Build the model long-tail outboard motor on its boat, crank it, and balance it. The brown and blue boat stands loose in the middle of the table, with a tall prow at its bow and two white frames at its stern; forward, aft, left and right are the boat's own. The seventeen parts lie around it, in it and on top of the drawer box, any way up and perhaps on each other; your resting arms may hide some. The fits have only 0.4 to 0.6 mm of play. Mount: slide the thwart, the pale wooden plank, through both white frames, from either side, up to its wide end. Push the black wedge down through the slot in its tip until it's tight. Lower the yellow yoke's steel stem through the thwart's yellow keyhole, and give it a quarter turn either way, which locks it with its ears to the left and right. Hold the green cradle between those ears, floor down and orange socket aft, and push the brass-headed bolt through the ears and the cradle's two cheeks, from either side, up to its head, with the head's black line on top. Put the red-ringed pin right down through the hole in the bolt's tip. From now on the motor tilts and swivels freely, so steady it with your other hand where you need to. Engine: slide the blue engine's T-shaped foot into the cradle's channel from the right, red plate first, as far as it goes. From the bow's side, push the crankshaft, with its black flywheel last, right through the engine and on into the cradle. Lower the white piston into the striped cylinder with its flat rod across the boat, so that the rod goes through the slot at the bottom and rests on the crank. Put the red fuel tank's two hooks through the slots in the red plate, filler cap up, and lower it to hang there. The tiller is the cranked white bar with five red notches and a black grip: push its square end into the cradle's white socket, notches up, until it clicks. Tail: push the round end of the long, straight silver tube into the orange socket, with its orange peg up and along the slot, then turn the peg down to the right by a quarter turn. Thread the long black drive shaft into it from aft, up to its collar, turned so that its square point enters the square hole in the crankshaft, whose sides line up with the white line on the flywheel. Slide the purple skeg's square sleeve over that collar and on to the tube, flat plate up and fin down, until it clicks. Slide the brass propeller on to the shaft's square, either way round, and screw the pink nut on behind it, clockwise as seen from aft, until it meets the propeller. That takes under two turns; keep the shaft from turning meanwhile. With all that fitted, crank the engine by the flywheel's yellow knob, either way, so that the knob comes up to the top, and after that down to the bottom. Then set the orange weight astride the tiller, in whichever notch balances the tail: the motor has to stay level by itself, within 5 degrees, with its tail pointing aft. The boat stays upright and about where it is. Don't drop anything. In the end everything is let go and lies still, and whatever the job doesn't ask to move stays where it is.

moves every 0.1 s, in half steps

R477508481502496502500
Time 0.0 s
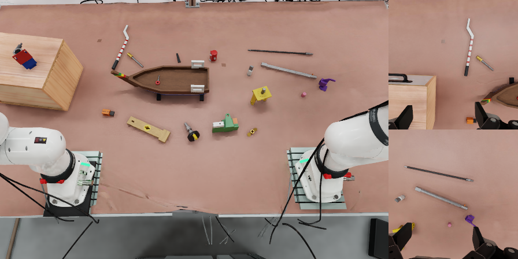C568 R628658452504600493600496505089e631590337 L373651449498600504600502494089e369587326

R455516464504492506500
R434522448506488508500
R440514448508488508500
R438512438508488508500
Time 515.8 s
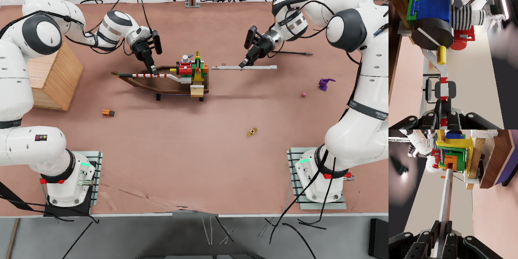C568 R549714411429500430500600499016e623630383 L458711399549498413501400502012e371642383

hold
hold
hold
hold
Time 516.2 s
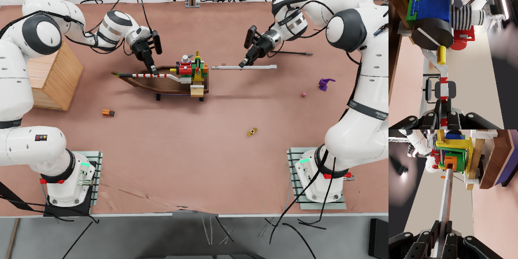C568 R549714411429500430501600499016e623630383 L458711399548498413501400502012e371642383

hold
R498498498
R494498498
R492498498502500500490
R490498498
R490498498
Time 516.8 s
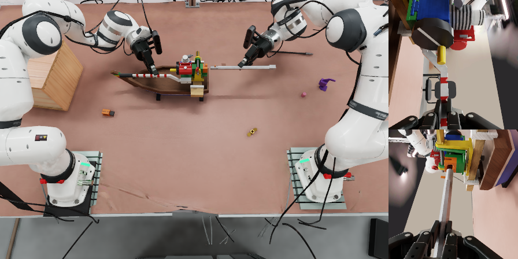C568 R548714411429500430501600499016e623630383 L458711399548498413501400502012e371642383

R490498498
R490498498
R492498498
R494498498
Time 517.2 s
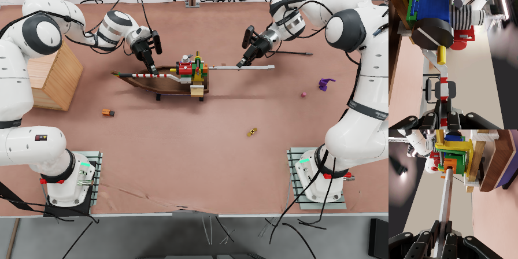C568 R546714411429500430501600500016e622630383 L458711399548498413501400502012e371642383

R494498500
R496498500
R496498500
hold
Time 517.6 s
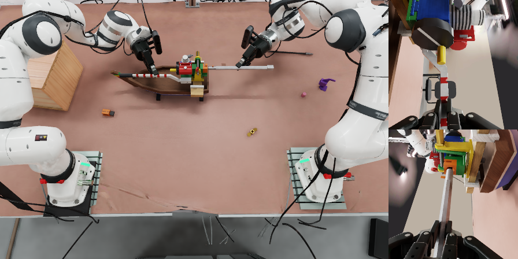C568 R545714411429500430501600500016e622630383 L458711399548498413501400502012e371642383

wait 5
R500500500
R498500500
hold
R498500498
R496500498
hold
hold
R498498500
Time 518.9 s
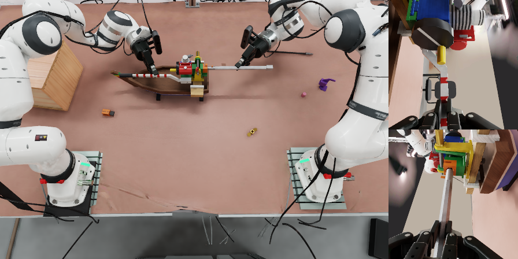C568 R544714411429500430501600500016e622630383 L458711399548498413501400502012e371642383

R498498500
hold
R498500500
R498500500
R496500500
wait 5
R498500500
R496500500
R494500500
R492500500
R492500500
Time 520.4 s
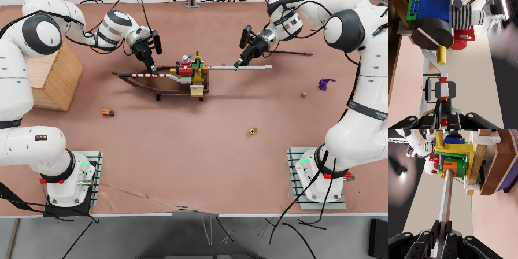C568 R543714411429501430501600500016e621630383 L458711399548498413501400502012e371642383

R490500500
R490500500
R490500500
R492500500
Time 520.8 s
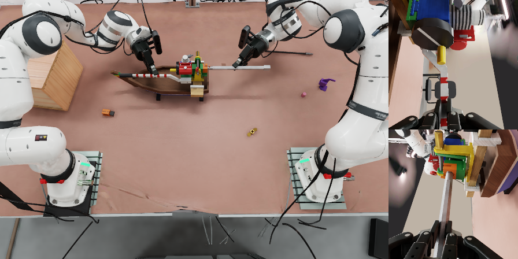C568 R541714411429501430501600500016e621630383 L458711399548498413501400502012e371642383

R492500500
R492500500
R492500500
R492500500
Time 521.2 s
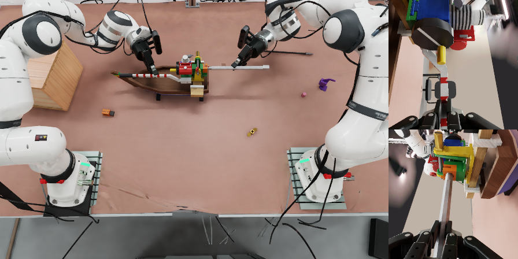C568 R540714411429501430501600500016e620630383 L458711399548498413501400502012e371642383

R492502500
R492502500
R492502502
R490502502
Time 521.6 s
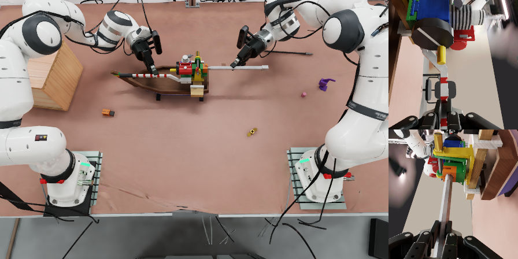C568 R539714411428501430501600500016e620630383 L458711399548498413501400502012e371642383

R490502502
R490502502
R490502500
R490502500
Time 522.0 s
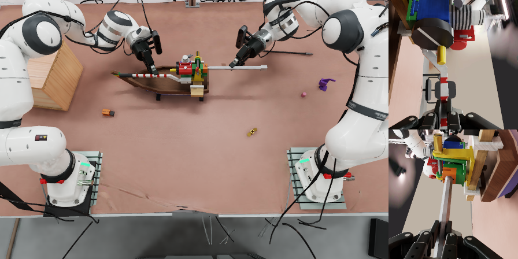C568 R538714411428501430502600500016e620630383 L458711399548498413501400502012e371642383

R492502500
R492502500
R494502500
R494502500
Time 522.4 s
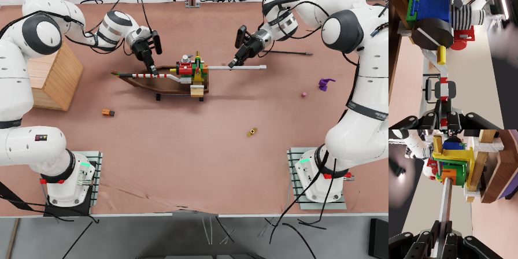C568 R537714411428502430502600500016e619630382 L458711399548498413501400502012e371642383

R494502502
R494502502
R494502502
R496502500
R496502500
R496502500
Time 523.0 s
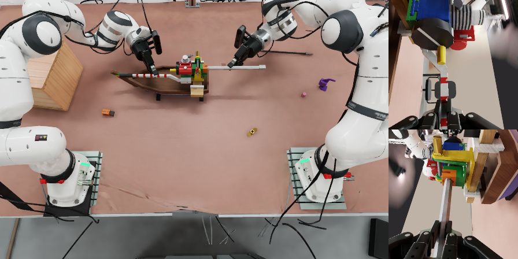C568 R536714411429501430502600500016e619630383 L458711399548498413501400503012e371642383

hold
hold
hold
hold
